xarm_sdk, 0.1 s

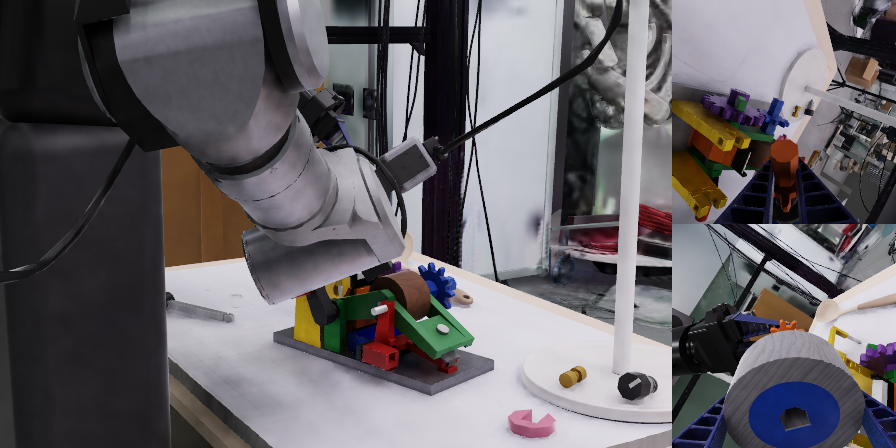R 249 11 191, 57 82 -1, 45 -32 -83, 90. L 321 116 190, 45 -64 -63, 52 -38 76, 18. Camera -261 -909 385, 47 86 -21, 88 -48 0
right.set_servo_cartesian([248.9, 11.3, 190.7, -90.6, -33.7, -34.4])
right.set_gripper_position(739)
left.set_servo_cartesian([321.3, 115.9, 190.5, 129.3, 9.2, 42.9])
left.set_gripper_position(147)

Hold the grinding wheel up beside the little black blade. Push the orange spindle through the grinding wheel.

right.set_servo_cartesian([249.0, 11.3, 190.6, -90.7, -33.7, -34.3])
right.set_gripper_position(402)
left.set_servo_cartesian([318.5, 112.2, 190.4, 129.2, 9.4, 43.0])
left.set_gripper_position(0)
